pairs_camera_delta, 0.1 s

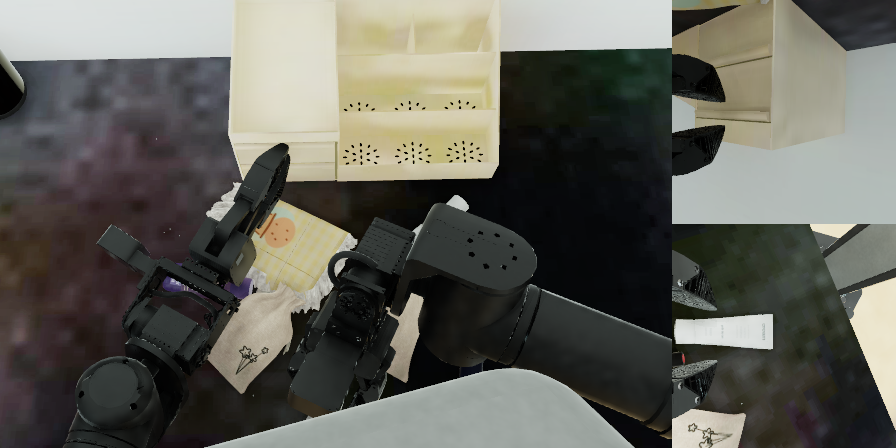R -9 206 824, -19 65 73, -90 -41 14, 51. L -66 -82 844, 46 -83 30, -1 -34 -94, 23. Camera 883, 0 -34 -94

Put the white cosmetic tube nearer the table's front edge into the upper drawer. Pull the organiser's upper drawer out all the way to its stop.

R: position x=+2 y=+10 z=+17 rotation rx=+0.0 ry=+0.3 rz=-0.7 grip=-4 | L: position x=+3 y=-4 z=+1 rotation rx=+0.0 ry=-0.1 rz=+0.5 grip=-4
